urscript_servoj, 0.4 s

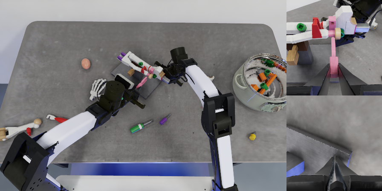R joints 16 138 115 -40 -22 49, 524 -90 24, 25 45 -86, -42 -75 -52, 0. L joints -36 96 59 9 2 3, 400 13 158, 68 -53 -50, -62 -79 0, 12. Camera -1 4 928, 43 -2 -90, 0 -100 2
servoj([0.2796, 2.4169, 2.0019, -0.7026, -0.3863, 0.8636]) # right
rq_move(255) # right
servoj([-0.6294, 1.6701, 1.0261, 0.1587, 0.0290, 0.0471]) # left
rq_move(222) # left

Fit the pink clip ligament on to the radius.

servoj([0.2807, 2.4314, 2.0214, -0.7266, -0.3791, 0.8616]) # right
servoj([-0.6246, 1.7077, 1.0689, 0.1695, 0.0417, 0.0514]) # left
rq_move(255) # left
